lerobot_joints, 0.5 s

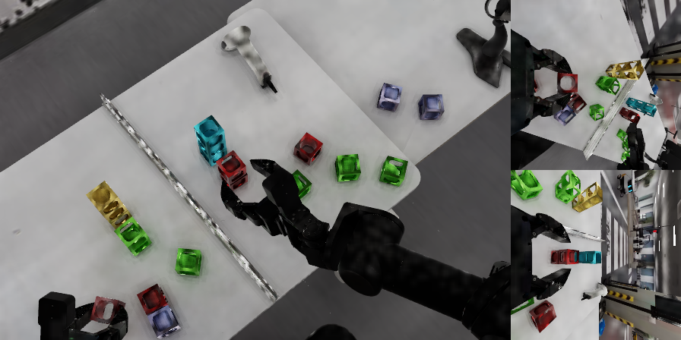R joints 10 -26 20 -106 -30 17 -26, 482 -218 101, 88 -1 -47, -1 -100 0, 67. L joints -30 51 -55 -100 45 40 -13, 438 145 64, 31 -51 -80, -77 -63 11, 44. Camera 153 16 1167, 28 -23 -93, -64 -77 0
{"right_j1.pos": 10.2, "right_j2.pos": -25.6, "right_j3.pos": 20.3, "right_j4.pos": -105.7, "right_j5.pos": -30.4, "right_j6.pos": 16.6, "right_j7.pos": -26.1, "right_grip.pos": 70, "left_j1.pos": -30.0, "left_j2.pos": 51.2, "left_j3.pos": -54.8, "left_j4.pos": -99.5, "left_j5.pos": 45.3, "left_j6.pos": 39.8, "left_j7.pos": -13.4, "left_grip.pos": 46}

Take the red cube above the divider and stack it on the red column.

{"right_j1.pos": 17.8, "right_j2.pos": -34.6, "right_j3.pos": 22.9, "right_j4.pos": -104.2, "right_j5.pos": -23.3, "right_j6.pos": -2.6, "right_j7.pos": -10.9, "right_grip.pos": 77, "left_j1.pos": -26.2, "left_j2.pos": 51.0, "left_j3.pos": -49.6, "left_j4.pos": -100.2, "left_j5.pos": 59.3, "left_j6.pos": 38.4, "left_j7.pos": -19.1, "left_grip.pos": 0}
